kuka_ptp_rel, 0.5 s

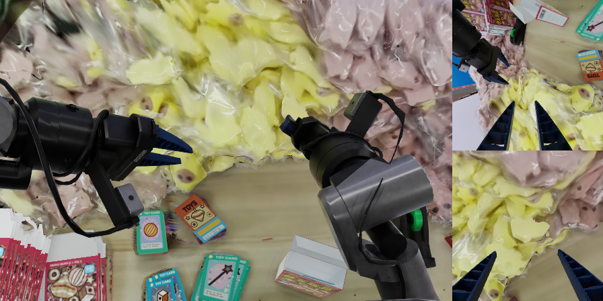R joints -20 -15 12 -118 179 -82 147, 480 -153 213, 70 5 -71, -38 -82 -44, 89. L joints -67 75 -66 -101 -46 -43 60, 405 75 308, 9 -78 -62, -18 60 -78, 29. Camera 137 14 906, 41 -2 -91, -4 -100 0

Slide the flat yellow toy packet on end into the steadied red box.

R: PTP_REL {A1 -6.23, A2 1.18, A3 -1.50, A4 8.06, A5 -0.28, A6 -1.63, A7 6.02}
R: GRIP(99.1)
L: GRIP(28.1)
